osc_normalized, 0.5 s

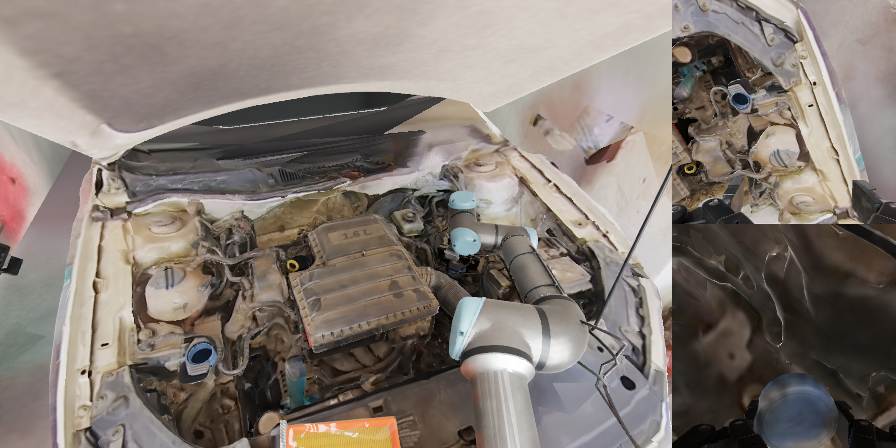R 925 -450 -124, 4 -17 -98, 53 84 -13, 62. L 372 435 434, 48 -3 -88, 2 100 -2, 88. Camera 44 -41 776, 78 2 -62, 2 -100 0

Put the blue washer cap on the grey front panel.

[-0.071, 0.045, 0.819, 0.006, -0.007, 0.013, 0.49, 0.000, 0.000, 0.000, 0.000, 0.000, 0.000, -1.00]
